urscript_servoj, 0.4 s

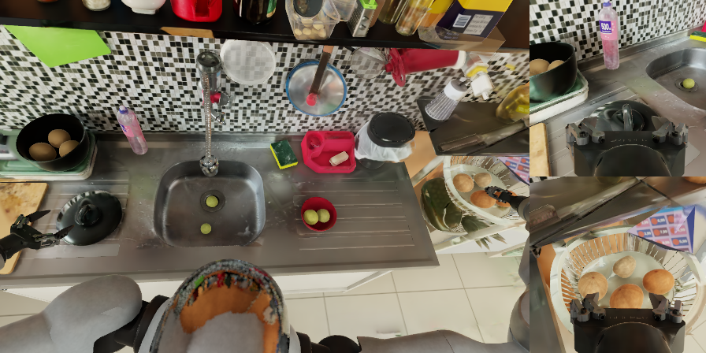R joints 60 29 -128 45 110 -33 -21, 629 -756 299, 67 -16 -72, -23 -97 1, 80. L joints 15 53 77 -108 -79 -23 41, 204 564 219, 81 -19 -56, -25 -97 -3, 88. Camera -2 -3 1113, 50 2 -87, 23 -97 11
servoj([1.0553, 0.5129, -2.2332, 0.7917, 1.9205, -0.5808, -0.3742]) # right
rq_move(54) # right
servoj([0.2643, 0.9276, 1.3409, -1.8918, -1.3767, -0.4094, 0.7093]) # left
rq_move(35) # left

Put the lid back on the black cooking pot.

rq_move(52) # right
servoj([0.2410, 0.9554, 1.4069, -1.9315, -1.3953, -0.4272, 0.6771]) # left
rq_move(34) # left
